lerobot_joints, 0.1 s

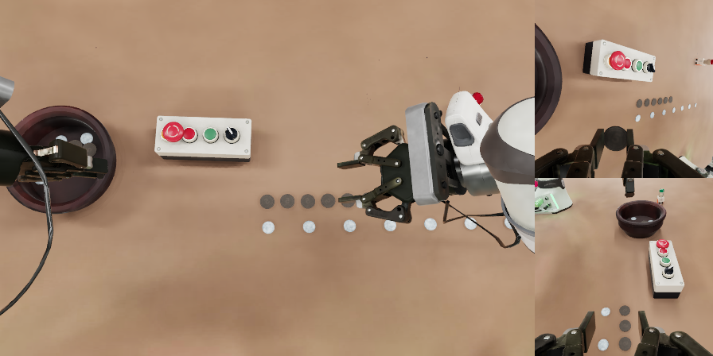R joints 18 -10 -2 -148 68 127 -123, 389 -244 215, -4 77 -64, 100 3 -2, 50. L joints -35 -3 -2 -141 -72 147 16, 405 142 204, 6 -69 -73, 13 -72 69, 27. Camera 267 -113 892, 18 -2 -98, 2 -100 2
{"right_j1.pos": 17.9, "right_j2.pos": -9.7, "right_j3.pos": -1.8, "right_j4.pos": -148.3, "right_j5.pos": 68.3, "right_j6.pos": 126.6, "right_j7.pos": -123.4, "right_grip.pos": 57, "left_j1.pos": -35.4, "left_j2.pos": -2.8, "left_j3.pos": -2.2, "left_j4.pos": -141.5, "left_j5.pos": -72.5, "left_j6.pos": 146.9, "left_j7.pos": 16.2, "left_grip.pos": 31}

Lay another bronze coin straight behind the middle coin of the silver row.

{"right_j1.pos": 18.7, "right_j2.pos": -6.4, "right_j3.pos": -3.0, "right_j4.pos": -146.2, "right_j5.pos": 78.9, "right_j6.pos": 121.7, "right_j7.pos": -131.5, "right_grip.pos": 57, "left_j1.pos": -36.3, "left_j2.pos": -0.4, "left_j3.pos": -2.4, "left_j4.pos": -137.4, "left_j5.pos": -88.7, "left_j6.pos": 141.8, "left_j7.pos": 30.4, "left_grip.pos": 0}
